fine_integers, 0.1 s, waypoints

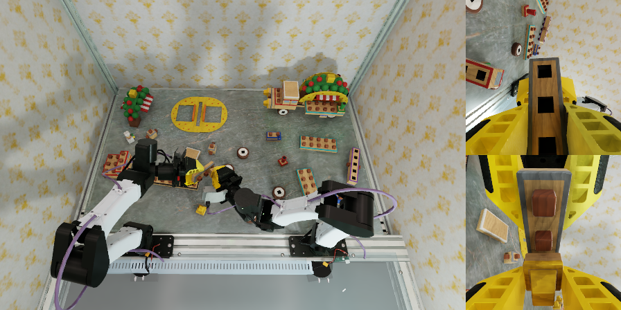R 206 52 175, 80 60 -11, 28 -19 94, 31. L 202 106 188, 9 -97 -24, 29 -20 94, 31. Camera -165 3 954, 49 -1 -87, 0 -100 1
20566,5168,17532,12243,16893,17833,3092,20182,10561,18829,17841,3286,-1283,3100

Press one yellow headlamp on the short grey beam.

20367,5368,17932,12272,16780,18190,0,20984,11360,19229,17695,3110,-1552,0
